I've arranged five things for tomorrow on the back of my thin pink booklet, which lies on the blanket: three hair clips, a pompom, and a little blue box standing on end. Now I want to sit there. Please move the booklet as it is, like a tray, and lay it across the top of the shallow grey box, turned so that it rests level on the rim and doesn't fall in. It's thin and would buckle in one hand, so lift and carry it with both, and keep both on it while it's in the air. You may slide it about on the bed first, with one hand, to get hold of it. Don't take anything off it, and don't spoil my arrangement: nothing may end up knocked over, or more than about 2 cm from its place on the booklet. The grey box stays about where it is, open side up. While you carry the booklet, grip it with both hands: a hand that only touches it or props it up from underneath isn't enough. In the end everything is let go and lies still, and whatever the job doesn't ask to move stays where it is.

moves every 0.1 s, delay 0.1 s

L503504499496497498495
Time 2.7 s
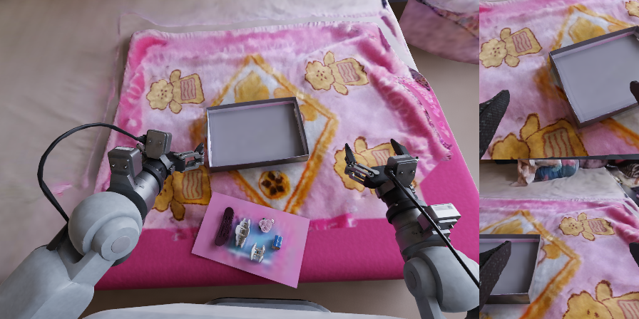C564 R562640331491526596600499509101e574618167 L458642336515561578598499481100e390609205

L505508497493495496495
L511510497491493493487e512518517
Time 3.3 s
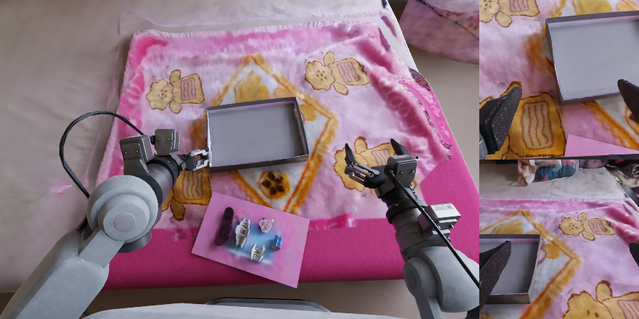C564 R562640331491526596600499509101e574618167 L464651333513576564599483500080e397619216

L512514499488490492489e515515527
L512515498487490492484
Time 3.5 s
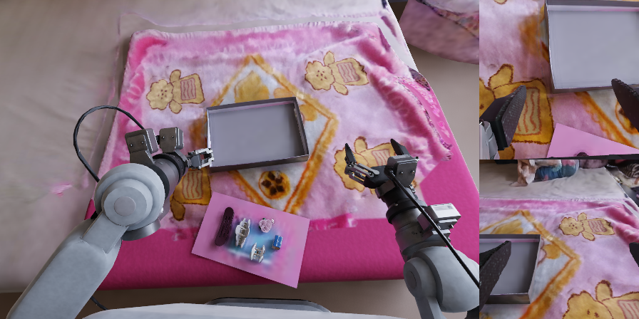C564 R562640331491526596600499509101e574618167 L466654332513581557597478510071e400623221

L512516497487490492489
L511515499487490492484e507505528
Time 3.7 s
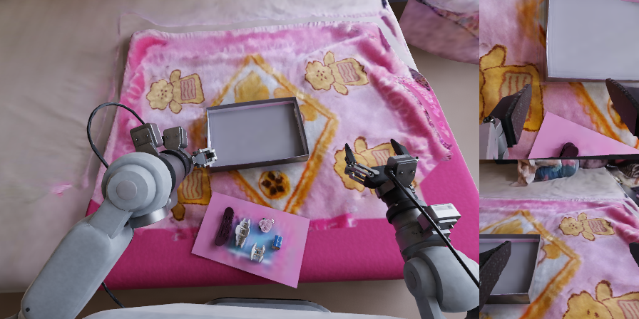C564 R562640331491526596600499509101e574618167 L468657331514586549595474519062e404625226

L511516498487490492489e497498531
L507515499487491494484
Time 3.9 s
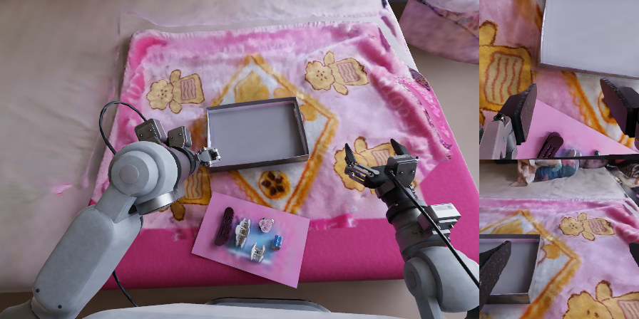C564 R562640331491526596600499509101e574618167 L471660330516589542591470529053e406626231

L509517497486491493489
L510516498487490492484e486487530
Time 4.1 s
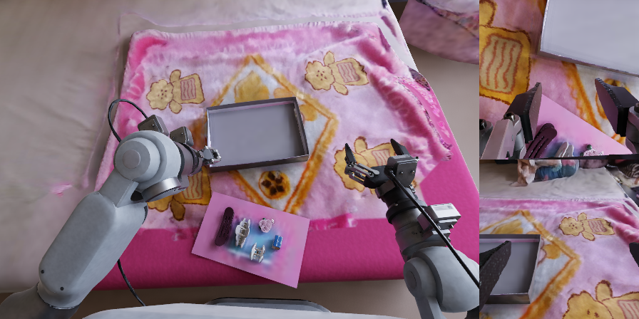C564 R562640331491526596600499509101e574618167 L473664329519592533587468538044e405625236

L507517498487490494489e482483530
L506518498486490494484
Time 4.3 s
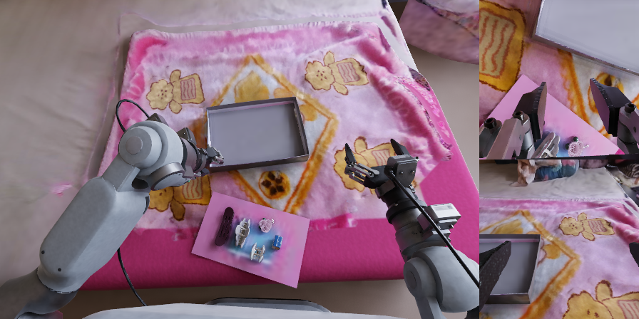C564 R562640331491526596600499509101e574618167 L475667328522594526582468548035e403624241

L508518497486490493489
L509518497486490493484e498494517
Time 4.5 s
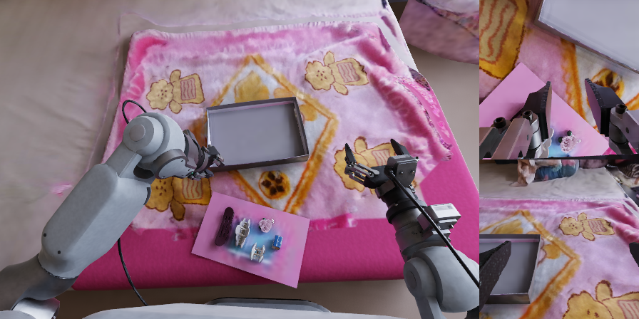C564 R562640331491526596600499509101e574618167 L477671327526595517576469557026e402622245

L509518497486490493489e496493517
L506518498487490494487
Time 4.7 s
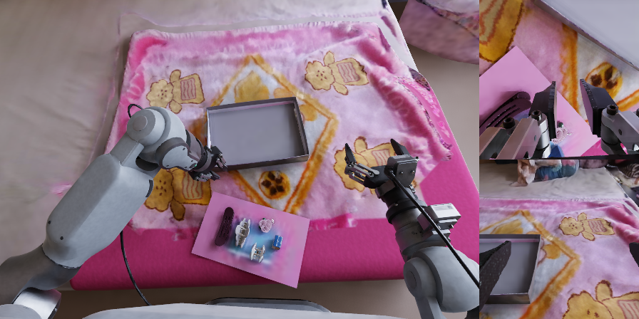C564 R562640331491526596600499509101e574618167 L480674326531595509570471566017e402622248

L506519497486490493491
L509518497486490492488e500496511
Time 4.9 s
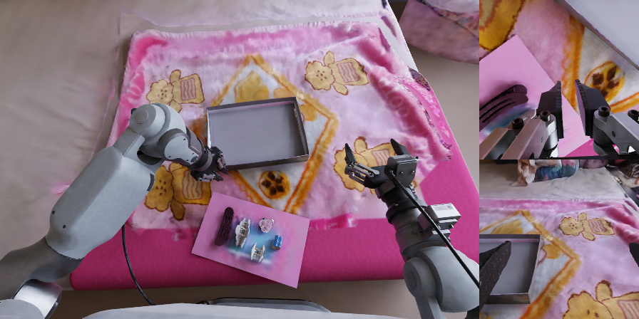C564 R562640331491526596600499509101e574618167 L482678324535594502564475573008e403622250

L507518499486489493493e495492513
L504519498486490494500
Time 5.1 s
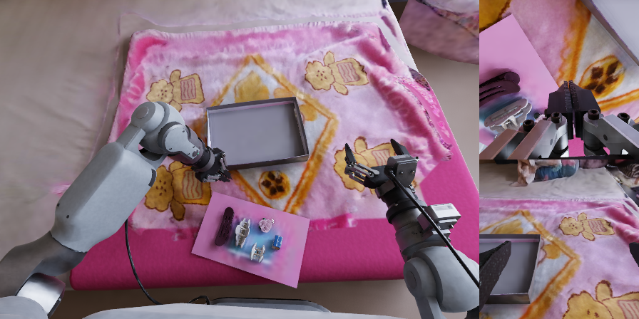C564 R562640331491526596600499509101e574618167 L484681324541591496556479580000e403621252

L506520497486490493500
L507519497486490492500e506502505
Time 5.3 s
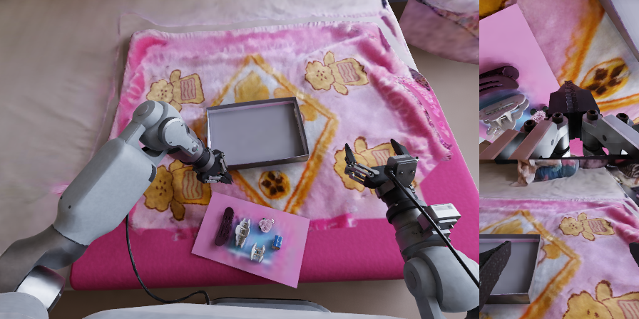C564 R562640331491526596600499509101e574618167 L486685323546588489550484585000e404621253

L507519497486489492500e505502505
L504520498486490494500
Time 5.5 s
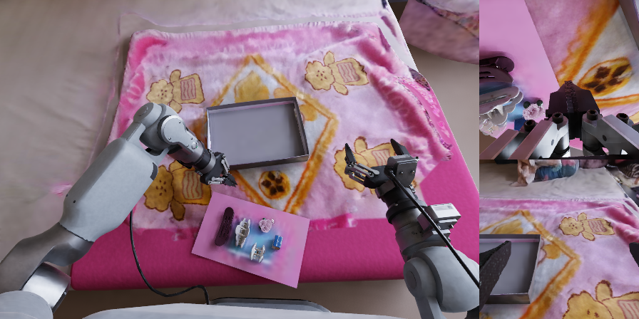C564 R562640331491526596600499509101e574618167 L487688322552584484542490590000e406622254

L506518498488491494500
L503512500492493496500
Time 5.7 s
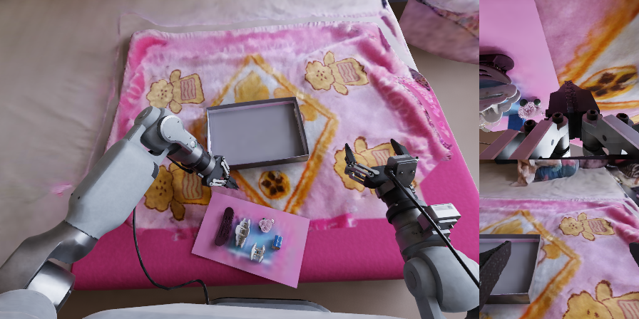C564 R562640331491526596600499509101e574618167 L489692321558579480535498594000e408623254

L502510500495496497500
L503509499496497498500
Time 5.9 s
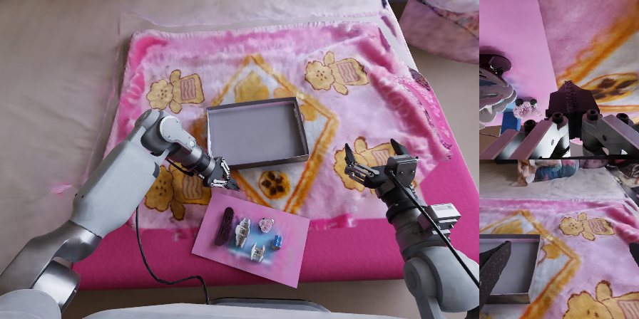C564 R562640331491526596600499509101e574618167 L489694321559578479534500594000e409624254

L503508500497498499500e512508497
L503507500498498499500e512508496
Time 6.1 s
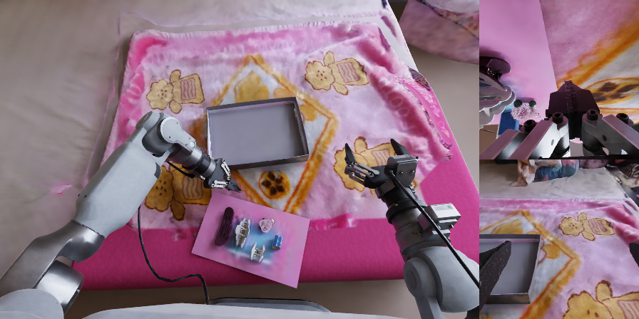C564 R562640331491526596600499509101e574618167 L489695321560577478532502595000e411625254

L504507499498498498500
L501508499498498499500
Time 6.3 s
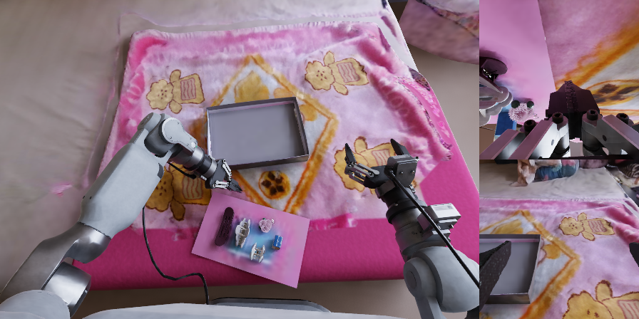C564 R562640331491526596600499509101e574618167 L490697321561576478531503595000e413626253

L502506500498498499500
L502503500
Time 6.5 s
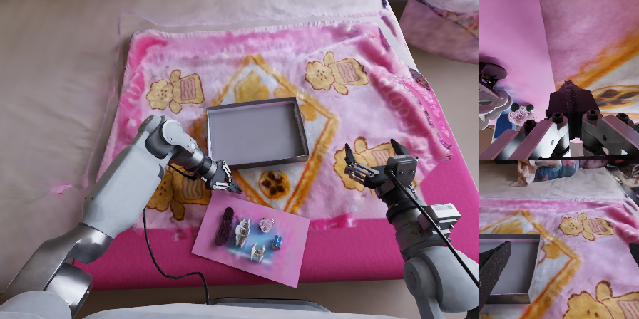C564 R562640331491526596600499509101e574618167 L491698321562575477530504595000e413627253

hold
hold
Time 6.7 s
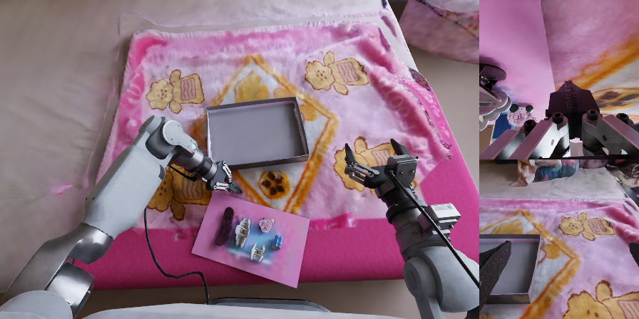C564 R562640331491526596600499509101e574618167 L491698321562575477530504595000e413627253

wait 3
L500502499
L500504500
L500504500
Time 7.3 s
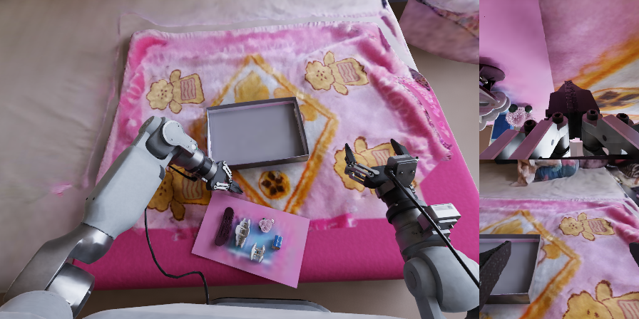C564 R562640331491526596600499509101e574618167 L491699321562575478530504595000e413627253

L500504500
L500505500e507504498
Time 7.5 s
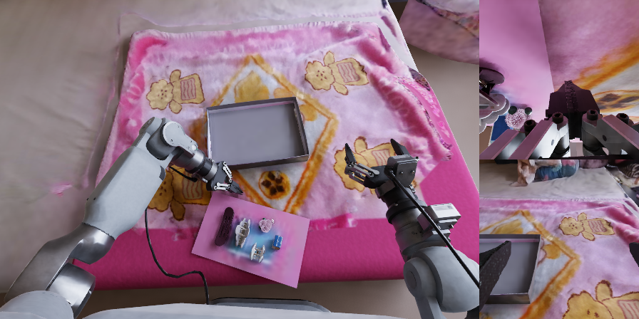C564 R562640331491526596600499509101e574618167 L491700321562575478530504595000e414627253

L500505499e508505498
L500504499
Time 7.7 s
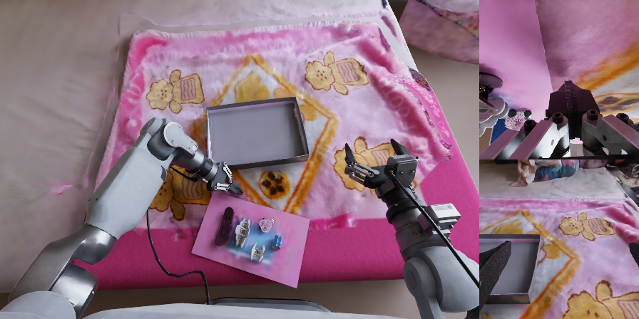C564 R562640331491526596600499509101e574618167 L491700321562575478530504595000e415628253

L498505500
L499505500
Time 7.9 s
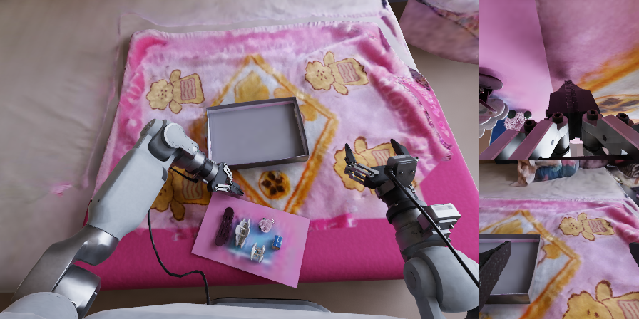C564 R562640331491526596600499509101e574618167 L491701321563575478530504595000e416628253

L499505500
L500500500
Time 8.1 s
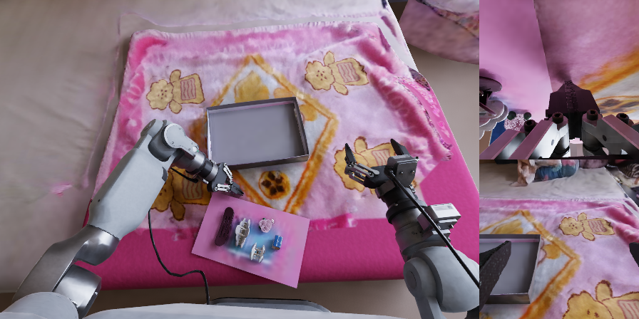C564 R562640331491526596600499509101e574618167 L491701321563575478530504595000e416628253

L500500500500500500500
hold
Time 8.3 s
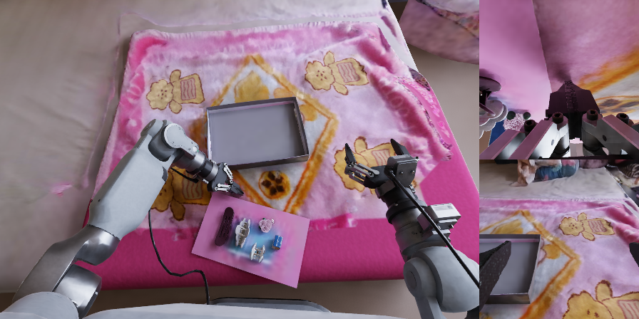C564 R562640331491526596600499509101e574618167 L491701321563575478530504595000e416628253

hold
L499502497
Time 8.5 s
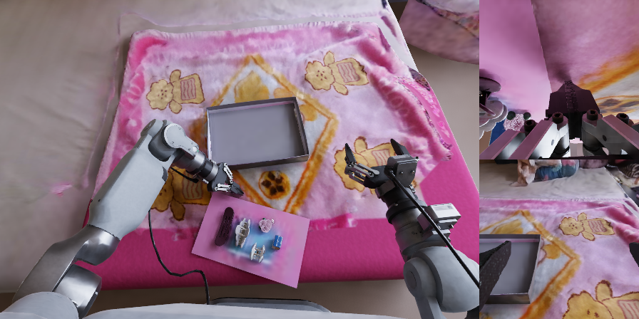C564 R562640331491526596600499509101e574618167 L491701321563574478530503595000e416628252

L498504494
L496504489
L494504485
